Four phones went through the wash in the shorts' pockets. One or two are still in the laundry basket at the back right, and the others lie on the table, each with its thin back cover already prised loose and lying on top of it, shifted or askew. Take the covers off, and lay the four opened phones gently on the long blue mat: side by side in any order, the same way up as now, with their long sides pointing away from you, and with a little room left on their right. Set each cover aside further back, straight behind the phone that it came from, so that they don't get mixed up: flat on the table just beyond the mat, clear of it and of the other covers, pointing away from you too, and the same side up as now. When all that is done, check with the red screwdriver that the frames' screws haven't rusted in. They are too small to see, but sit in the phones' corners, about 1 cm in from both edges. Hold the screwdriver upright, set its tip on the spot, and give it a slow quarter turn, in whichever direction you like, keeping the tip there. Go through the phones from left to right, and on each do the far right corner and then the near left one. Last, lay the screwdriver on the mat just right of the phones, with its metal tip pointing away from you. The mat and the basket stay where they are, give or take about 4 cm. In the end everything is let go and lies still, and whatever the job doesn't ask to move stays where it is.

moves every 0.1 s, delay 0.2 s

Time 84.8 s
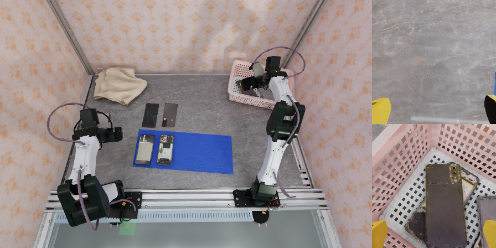C559 R593708440481578560595498532090 L415711359495586550600500510086

R504494507506496501500
R504494507506496501500
R504494507506497501500
R504494507506497501500
R504494507506497501500
R504494506505497501500
R504494506505497501500
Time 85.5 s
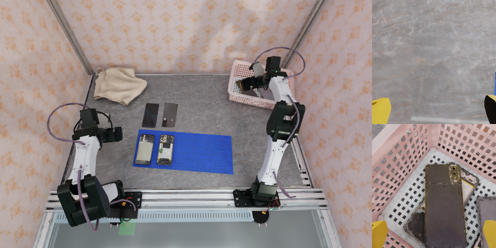C559 R593708441481577560595498532090 L415711359495586550600500510086

R504495505504497501500
R503496505504497501500
R502496505504497501500
R502496505504497501500
